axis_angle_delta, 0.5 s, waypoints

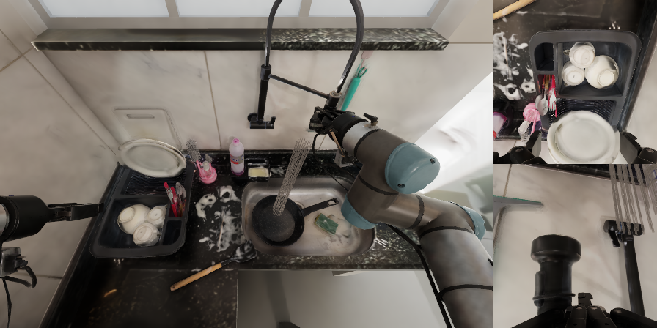R 648 -242 497, 92 21 -35, -22 98 0, 0. L 375 365 428, 48 -1 -87, -1 100 -2, 88. Camera 199 -33 866, 57 0 -82, 0 -100 0

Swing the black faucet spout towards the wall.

right position: 5.4 -3.2 0.1; rotation: 0.00 -0.06 1.00 5.5
